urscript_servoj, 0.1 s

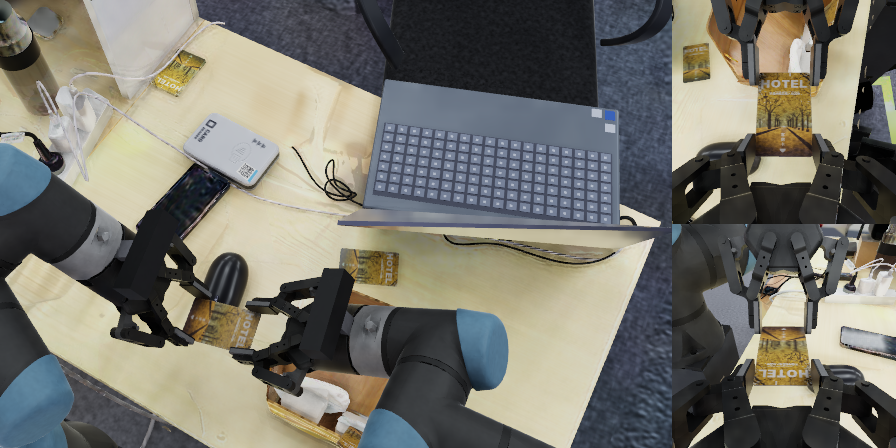R joints -180 -102 148 -119 -30 -110, 241 98 148, -15 87 -48, 98 17 1, 50. L joints -207 -135 155 -130 -114 49, 227 175 149, 10 -50 -86, -98 -18 0, 49. Camera 12 -120 984, 42 20 -88, 43 -90 0
servoj([-3.1461, -1.7761, 2.5916, -2.0855, -0.5221, -1.9251]) # right
rq_move(106) # right
servoj([-3.6086, -2.3608, 2.7113, -2.2603, -1.9850, 0.8538]) # left
rq_move(107) # left

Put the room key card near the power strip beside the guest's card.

rq_move(128) # right
servoj([-3.6130, -2.3665, 2.7073, -2.2473, -1.9764, 0.8520]) # left
rq_move(38) # left
